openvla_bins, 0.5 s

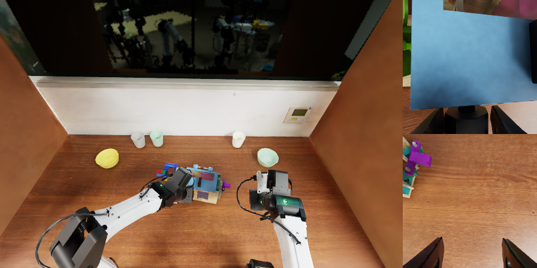R 219 252 715, -4 24 97, 100 -1 5, 43. L -60 264 811, 28 27 92, 96 -3 -29, 36. Camera 886, 3 -69 -73

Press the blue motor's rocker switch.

128 128 128 128 128 128 117 126 118 112 133 130 124 125
